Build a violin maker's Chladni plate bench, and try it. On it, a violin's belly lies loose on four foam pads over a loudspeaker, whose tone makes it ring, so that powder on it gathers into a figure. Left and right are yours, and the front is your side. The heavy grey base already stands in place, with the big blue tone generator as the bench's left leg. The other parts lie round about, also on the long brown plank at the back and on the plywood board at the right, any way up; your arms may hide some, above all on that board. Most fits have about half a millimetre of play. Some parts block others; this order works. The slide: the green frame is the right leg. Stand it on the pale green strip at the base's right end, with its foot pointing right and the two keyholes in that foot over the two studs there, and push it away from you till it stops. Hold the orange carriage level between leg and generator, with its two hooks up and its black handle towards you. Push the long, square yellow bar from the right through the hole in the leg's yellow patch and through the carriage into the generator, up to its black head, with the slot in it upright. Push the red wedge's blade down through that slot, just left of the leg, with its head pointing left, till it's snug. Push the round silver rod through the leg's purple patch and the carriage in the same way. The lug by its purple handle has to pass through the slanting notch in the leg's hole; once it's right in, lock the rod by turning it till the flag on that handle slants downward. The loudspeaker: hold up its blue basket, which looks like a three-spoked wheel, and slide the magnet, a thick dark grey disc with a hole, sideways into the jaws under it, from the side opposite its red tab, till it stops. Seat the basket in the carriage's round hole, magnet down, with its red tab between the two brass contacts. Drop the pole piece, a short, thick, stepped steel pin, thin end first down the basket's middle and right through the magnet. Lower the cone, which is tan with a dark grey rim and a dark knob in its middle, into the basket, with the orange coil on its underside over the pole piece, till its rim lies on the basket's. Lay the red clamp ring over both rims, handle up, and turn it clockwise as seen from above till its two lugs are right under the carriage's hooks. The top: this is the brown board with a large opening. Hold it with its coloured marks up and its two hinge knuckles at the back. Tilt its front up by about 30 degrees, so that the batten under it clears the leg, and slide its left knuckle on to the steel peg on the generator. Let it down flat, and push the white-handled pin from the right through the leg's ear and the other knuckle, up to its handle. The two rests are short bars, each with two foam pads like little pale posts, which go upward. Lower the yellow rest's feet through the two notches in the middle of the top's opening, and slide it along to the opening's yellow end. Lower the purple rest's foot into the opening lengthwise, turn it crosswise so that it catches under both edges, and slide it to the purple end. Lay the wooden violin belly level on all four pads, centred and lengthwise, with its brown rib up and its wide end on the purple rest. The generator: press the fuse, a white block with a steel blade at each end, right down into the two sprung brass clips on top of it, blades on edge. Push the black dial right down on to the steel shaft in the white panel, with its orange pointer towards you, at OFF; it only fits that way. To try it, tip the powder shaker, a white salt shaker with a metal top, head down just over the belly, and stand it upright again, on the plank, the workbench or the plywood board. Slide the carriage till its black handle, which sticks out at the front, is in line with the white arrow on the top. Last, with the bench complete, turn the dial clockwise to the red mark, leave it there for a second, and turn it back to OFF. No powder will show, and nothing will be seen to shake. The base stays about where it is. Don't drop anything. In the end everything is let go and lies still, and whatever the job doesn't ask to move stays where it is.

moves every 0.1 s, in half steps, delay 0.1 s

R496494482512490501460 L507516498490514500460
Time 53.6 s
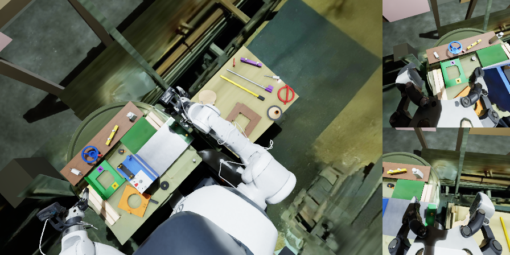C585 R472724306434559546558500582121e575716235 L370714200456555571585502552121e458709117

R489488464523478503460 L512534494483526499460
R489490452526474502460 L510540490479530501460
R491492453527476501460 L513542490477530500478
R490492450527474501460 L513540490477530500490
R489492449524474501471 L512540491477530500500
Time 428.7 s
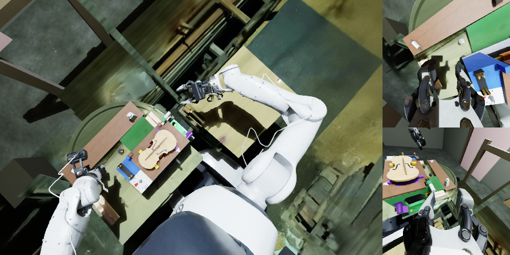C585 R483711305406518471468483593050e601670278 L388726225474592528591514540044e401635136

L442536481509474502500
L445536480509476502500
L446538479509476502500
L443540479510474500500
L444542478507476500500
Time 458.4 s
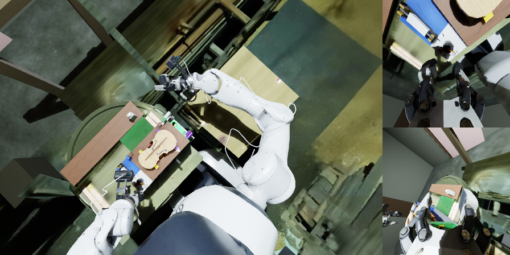C585 R457718322402521501517575564067e582691276 L438718201498599516600502506040e411606137

R501500498406520501500e487534475
R500498500406520504500
R500498500406520504500
R500502500406520501500
R500500503408522503500
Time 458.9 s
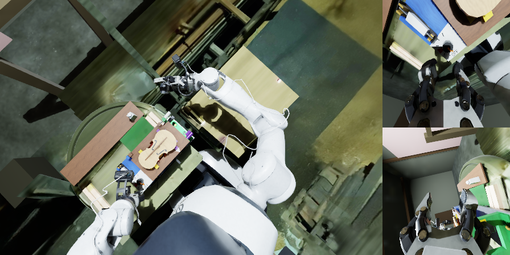C585 R457718321402521501520593469067e578699270 L438718201498599516600501506040e411606137

R500498503406522504500
R500500500406520504500
R500498503408520503500
R502498504405522503500
R499496504406524504500
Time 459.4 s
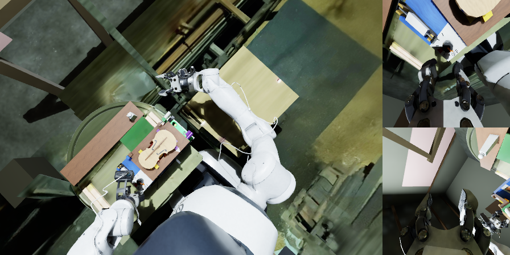C585 R457719321402522501509542410067e571707262 L438718201498599516600501506040e411606137

R476510489445512493500
R457526474480500480500e490492520
R449530468497496478500e505482536
R453540466501492473500
R449538464499492474500
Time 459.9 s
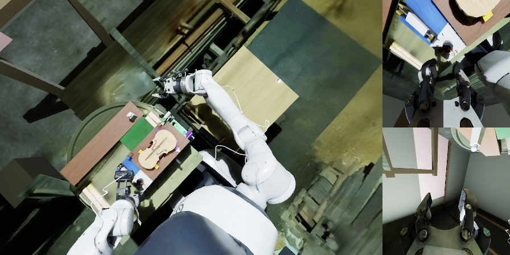C585 R450725317406535499504510401067e562710260 L438718201498599516600501506040e411606137

R449534468498494476500
R447536467498494476500e469482531
R445536466498494476500e465478536
R451540468501492473500
R454538465499494474500
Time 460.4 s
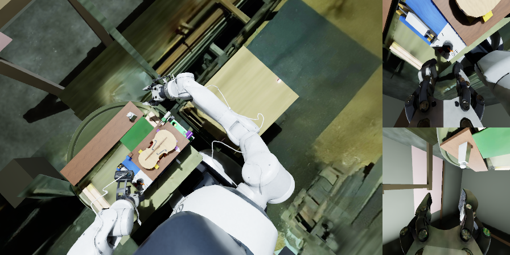C585 R437737309419558494512506401067e552707266 L438718201498599516600501506040e411606137

R452538461498494476500
R457538460499494479500
R469524474500496487500
R477520477498498489500
R481524478500498487500e475490506
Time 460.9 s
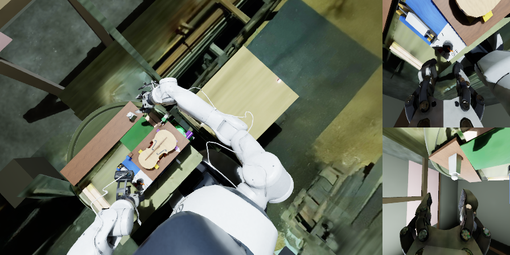C585 R428745301430571491516503401067e541704267 L438718201498599516600501506040e411606137

R479522474498496489500e476490505
R486518482500498490500
R487514485500498493500
R488512486499498494500
R491510488
